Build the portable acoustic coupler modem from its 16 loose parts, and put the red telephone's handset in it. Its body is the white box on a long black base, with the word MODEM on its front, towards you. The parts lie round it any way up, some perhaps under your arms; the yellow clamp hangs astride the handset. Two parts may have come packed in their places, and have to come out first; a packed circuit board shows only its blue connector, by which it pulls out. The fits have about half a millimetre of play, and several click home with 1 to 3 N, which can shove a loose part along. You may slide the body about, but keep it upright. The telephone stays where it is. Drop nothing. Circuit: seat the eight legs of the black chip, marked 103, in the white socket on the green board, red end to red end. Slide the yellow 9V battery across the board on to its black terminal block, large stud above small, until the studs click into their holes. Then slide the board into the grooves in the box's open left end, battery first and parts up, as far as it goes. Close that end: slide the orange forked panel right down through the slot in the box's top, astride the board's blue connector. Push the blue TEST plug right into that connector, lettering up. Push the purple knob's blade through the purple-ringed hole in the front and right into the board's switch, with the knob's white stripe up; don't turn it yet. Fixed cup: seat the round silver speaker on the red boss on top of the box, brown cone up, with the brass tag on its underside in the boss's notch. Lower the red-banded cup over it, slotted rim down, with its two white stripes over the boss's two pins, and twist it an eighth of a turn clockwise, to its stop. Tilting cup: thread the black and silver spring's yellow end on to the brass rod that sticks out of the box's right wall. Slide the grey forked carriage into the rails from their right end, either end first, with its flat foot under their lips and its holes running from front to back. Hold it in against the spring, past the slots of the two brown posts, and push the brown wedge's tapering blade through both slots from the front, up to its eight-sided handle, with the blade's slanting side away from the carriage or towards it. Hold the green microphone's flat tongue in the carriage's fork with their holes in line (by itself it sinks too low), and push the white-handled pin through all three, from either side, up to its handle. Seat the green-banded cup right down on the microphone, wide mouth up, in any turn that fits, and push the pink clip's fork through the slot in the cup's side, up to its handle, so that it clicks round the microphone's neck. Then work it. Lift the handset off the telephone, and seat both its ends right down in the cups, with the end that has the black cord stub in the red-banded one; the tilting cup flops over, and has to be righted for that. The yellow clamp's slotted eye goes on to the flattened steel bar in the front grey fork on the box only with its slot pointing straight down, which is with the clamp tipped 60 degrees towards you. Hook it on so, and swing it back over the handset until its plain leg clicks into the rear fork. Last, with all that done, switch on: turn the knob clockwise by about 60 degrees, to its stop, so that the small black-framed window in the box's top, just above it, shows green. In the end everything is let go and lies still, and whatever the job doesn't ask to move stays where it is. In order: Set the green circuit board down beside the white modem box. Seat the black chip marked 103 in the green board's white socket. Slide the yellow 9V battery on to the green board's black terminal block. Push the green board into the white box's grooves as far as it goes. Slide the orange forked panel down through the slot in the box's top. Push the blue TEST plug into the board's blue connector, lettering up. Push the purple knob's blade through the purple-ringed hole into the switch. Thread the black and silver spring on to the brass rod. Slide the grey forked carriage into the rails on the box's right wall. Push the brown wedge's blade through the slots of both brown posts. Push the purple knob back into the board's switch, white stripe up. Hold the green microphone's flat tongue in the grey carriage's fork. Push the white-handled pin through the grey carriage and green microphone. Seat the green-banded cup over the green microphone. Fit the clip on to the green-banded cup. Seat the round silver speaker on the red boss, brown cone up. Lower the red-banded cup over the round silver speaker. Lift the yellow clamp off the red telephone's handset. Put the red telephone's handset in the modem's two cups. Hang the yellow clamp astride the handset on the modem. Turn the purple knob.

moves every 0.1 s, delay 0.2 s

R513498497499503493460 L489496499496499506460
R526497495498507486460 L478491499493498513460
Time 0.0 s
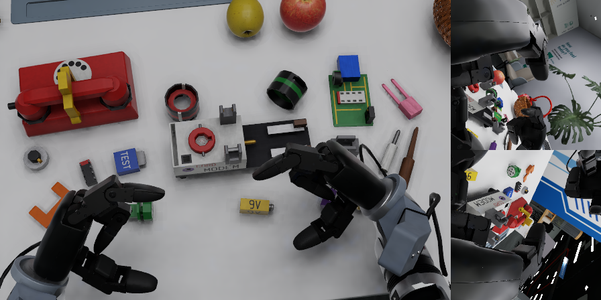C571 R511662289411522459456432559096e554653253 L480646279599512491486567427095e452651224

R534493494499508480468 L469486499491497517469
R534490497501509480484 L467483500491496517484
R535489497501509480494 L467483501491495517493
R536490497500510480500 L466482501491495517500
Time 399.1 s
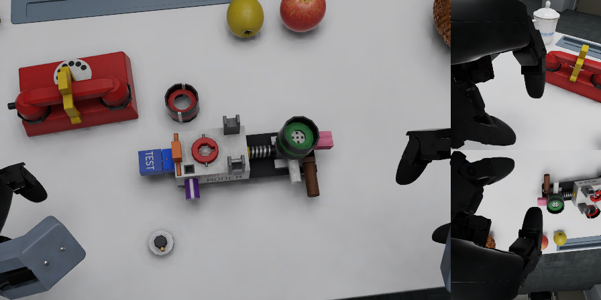C571 R541633285459590487456493589048e577638244 L442667292535593508510505401044e425613229

L488495505
L490495505
L493496504
L494496504
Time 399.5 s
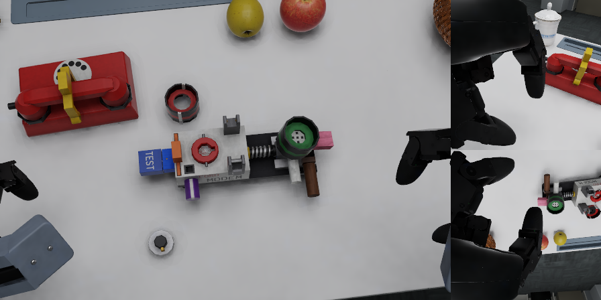C571 R541633285459590487456493589048e577638244 L440667292535593508510505401044e425612229

L495496504
L495496504
L495496504
L495497504
L497498502
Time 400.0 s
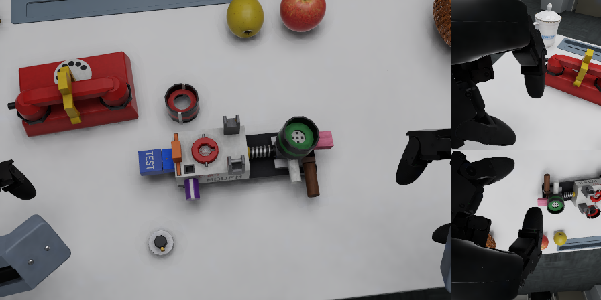C571 R541633285459590487456493589048e577638244 L439666292535593509510506401044e425612229

L499498501
hold
hold
hold
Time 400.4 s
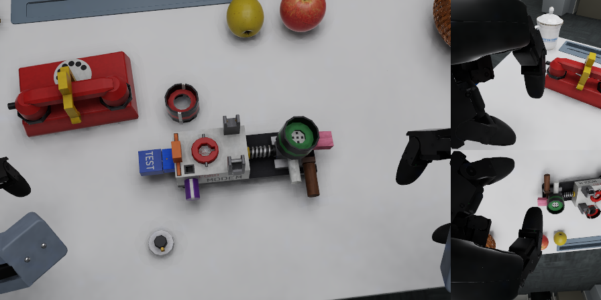C571 R541633285459590487456493589048e577638244 L438666293534594510510506401044e425612229

R499500500e500500500
R497500503500500503500e499501501
R493500506501500507500e498503503
R489500509501500511500e496505505
R486499513501500515500e494507506
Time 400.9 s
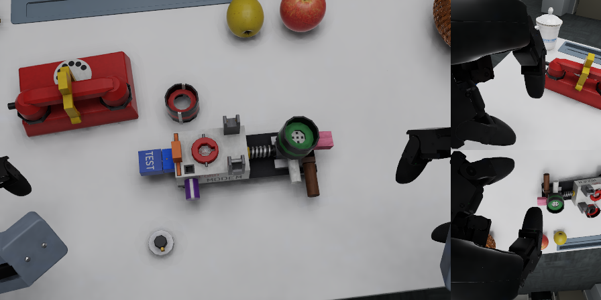C571 R540633285457589487456492590048e576639244 L438665293534594510510506401044e425612229

R483499516501500518500e493508509
R480499518500501521500e491509510
R477500520499502522500e490510511
R475501522498502523500e489510513
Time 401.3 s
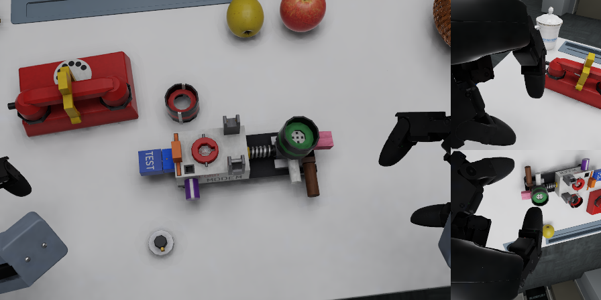C571 R534632292437577489462481590048e574642247 L438666293534594509510506401044e425612229

R472502523496503524500e487510514
R469504523494504524500e486511515
R467507523492504523500e484510516
R464511522490505520500e483510516
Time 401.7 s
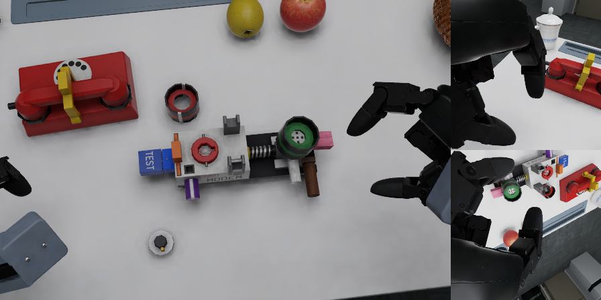C571 R526631299419558490471476593048e570645251 L438666293534594509510506401044e425612229

R461514520488505517500e481509517
R457518517487504514500e480508518
R454521512486503510500e479507518
R451525507486502506500e479505518
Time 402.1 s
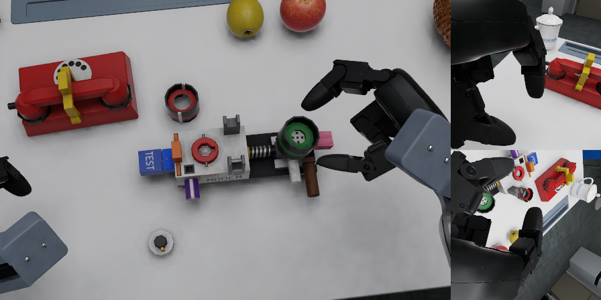C571 R514635307408538490484485597048e564648257 L438666293534594509510506401044e425612229

R449527501486501501500e478504518
R449529495487500497500e477503518
R450530489488499492500e476501517
R452531484491497489500e476500516
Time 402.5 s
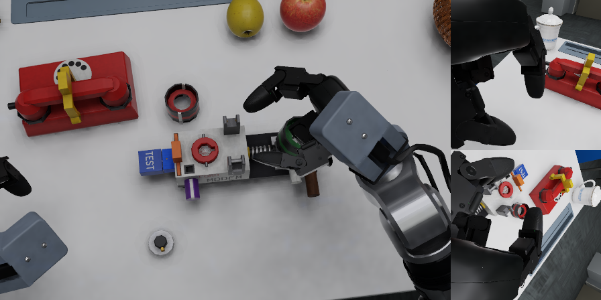C571 R498644309406533489489502599048e556649262 L438666293534594509510506401044e425612229

R456530479494495485500e476499515
R461529476497494483500e477498514
R466526474500493481500e477497513
R471524474503492481500e478496512
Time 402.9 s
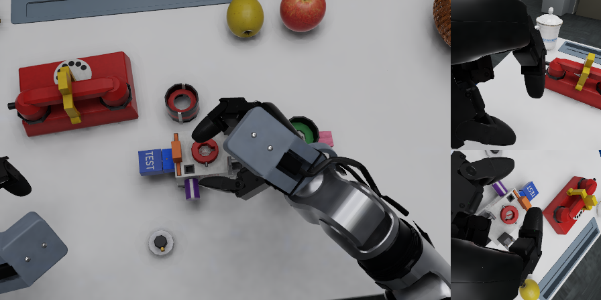C571 R484657304413547484488513598048e548649267 L438666293534594509510506401044e425612229

R475521474505491481500e479496511
R480518476508491481500e480495509
R484514478510491482500e481495508
R488511481511491484500e483495507
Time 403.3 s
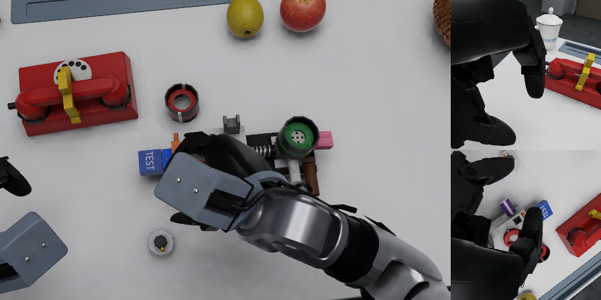C571 R477666296429567481484512598048e542648270 L438666293534594509510506401044e425612229

R490508484510491486500e485495506
R491505487510491488500e486496505
R492502490509492491500e488496504
R493499493508494494500e491497503
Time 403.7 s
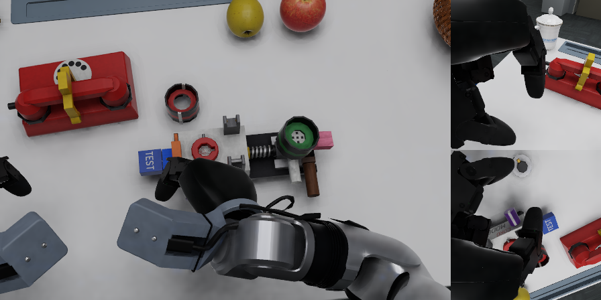C571 R475672291445582484478504597048e537647272 L438666293534594509510506401044e425612229

R493497495505495497500e493498502
R493496496503496500500e495498502
R494494498503497501500
R494493500503498502500
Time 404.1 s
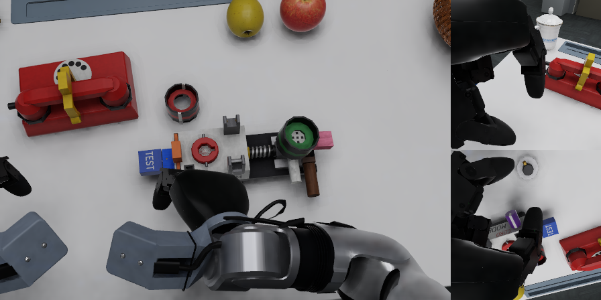C571 R475674288451586485474502596048e535646272 L438666293534594509510506401044e425612229

R493493499502498502500
R493493499502498502500
R495495499
R497497499
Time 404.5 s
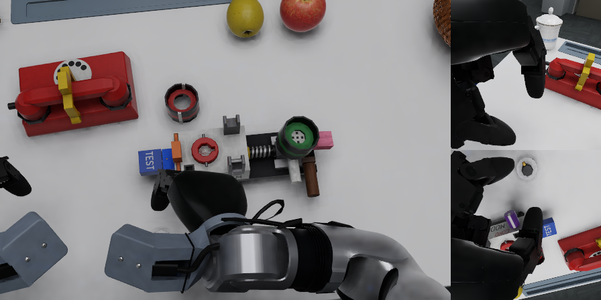C571 R474673289451586486473500596048e535646273 L438666293534594509510506401044e425612229

R498497499
R499498500
hold
hold
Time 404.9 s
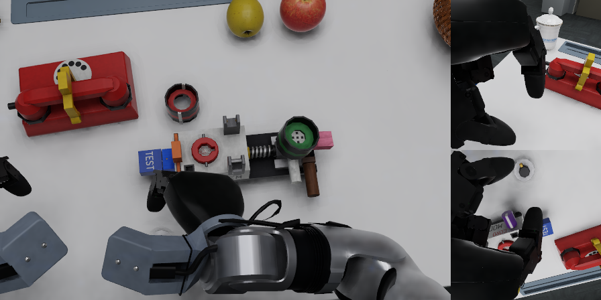C571 R474672288451586486472499596048e534646273 L438666293534594509510506401044e425612229

hold
hold
R499512500
R499522500
R499528500
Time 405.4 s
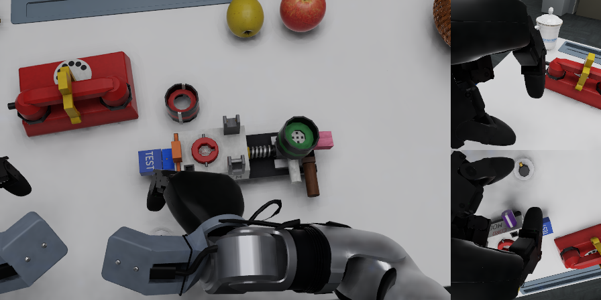C571 R473674288450586487472498596048e534646273 L438666293534594509510506401044e425612229

R500521500
R500518500
R500516500
R500516499
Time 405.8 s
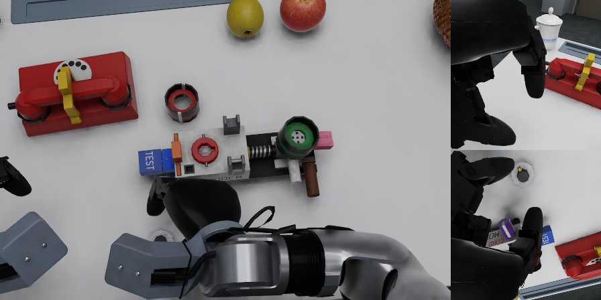C571 R473680288450586487472498596048e535647272 L438666293534594509510506401044e425612229

R500514499
R499512499
R499511499
R499510499
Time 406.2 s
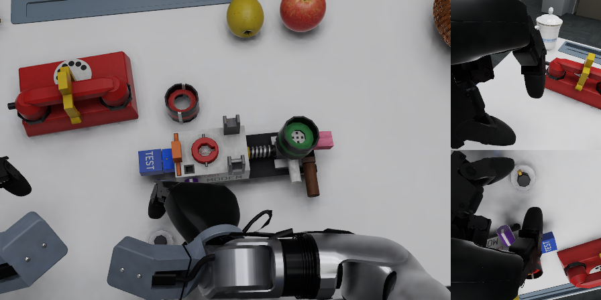C571 R472684288450586487472498596048e535647271 L438666293534594509510506401044e425612229

R500510498
R500508499
R500506499
R500503499
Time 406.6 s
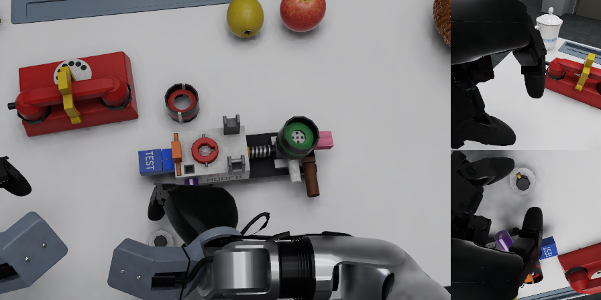C571 R472687288450586487472498596048e535647271 L438666293534594509510506401044e425612229

R500502499
R501502499
R501502499
hold
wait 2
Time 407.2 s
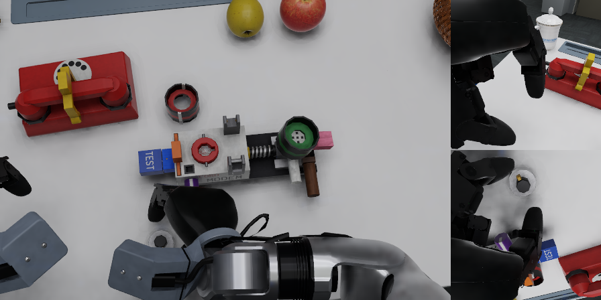C571 R472687288450586487472499596048e535648271 L438666293534594509510506401044e425612229

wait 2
R499505499
R498509499
R497511499
R497509499501500501500
R498506499
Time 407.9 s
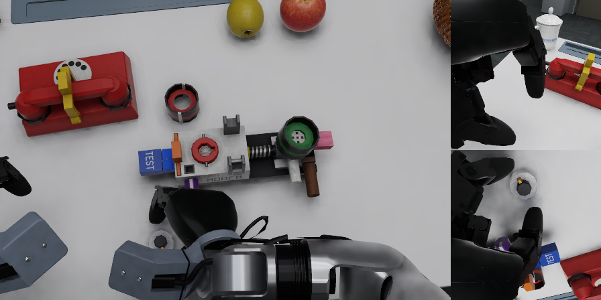C571 R472690288451586487473499596048e534648270 L438666293534594509510506401044e425612229

R498505500
R497505500
R497506499
R498507499
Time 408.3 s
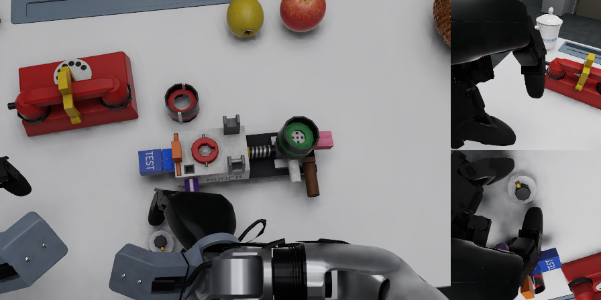C571 R471692288450586488473498596049e534649269 L438666293534594509510506401044e425612229

R499505499
R499502499
hold
hold
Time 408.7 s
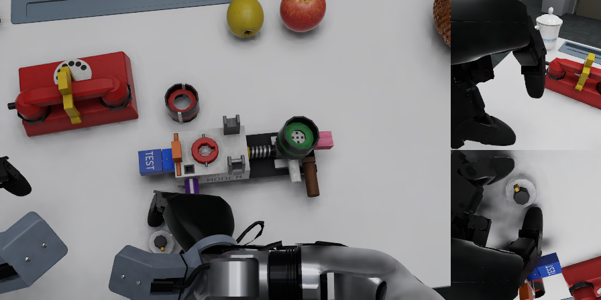C571 R471694288450586488473498596049e533649269 L438666293534594509510506401044e425612229

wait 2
R499500499500500500468
R499500500500500500468
R500500500500500500475
R501500501500500500488
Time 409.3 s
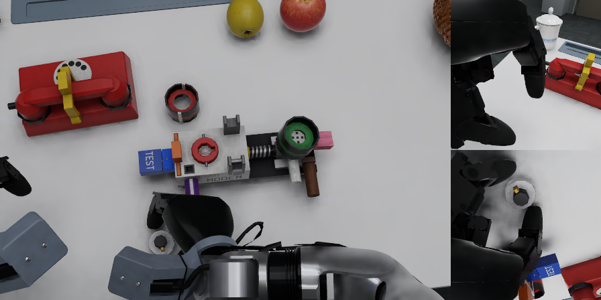C571 R470694287450585488473498596033e533649269 L438666293534594509510506401044e425612229

R501500501500500500488
R501500500500500500488
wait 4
R501490500
R501480500499500501490
R503474500493501507490
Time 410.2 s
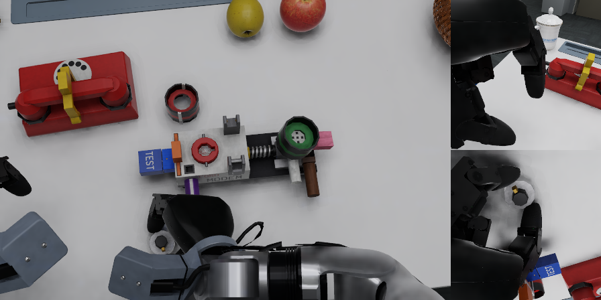C571 R471693287450586488472498596033e534649269 L438666293534594509510506401044e425612229

R504474499487503513490
R505476498484503517490
R504477497483503519490
R505478497483503520490
